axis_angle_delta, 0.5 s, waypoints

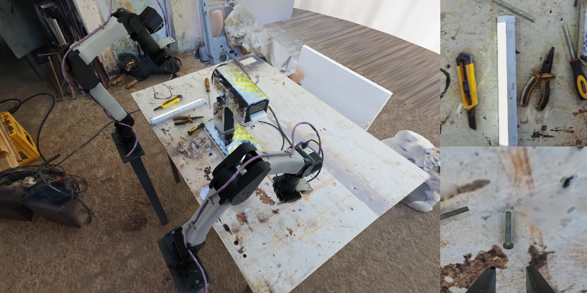R 402 -325 49, -4 0 -100, -28 -96 1, 18. L 279 363 307, 47 2 -88, 3 -100 -1, 90. Camera -10 -547 841, 34 55 -76, 85 -53 0

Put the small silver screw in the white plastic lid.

right position: 0.7 0.0 -3.9; rotation: -0.08 -0.71 -0.70 2.2; gripper: 1.9
left position: 0.0 0.0 0.0
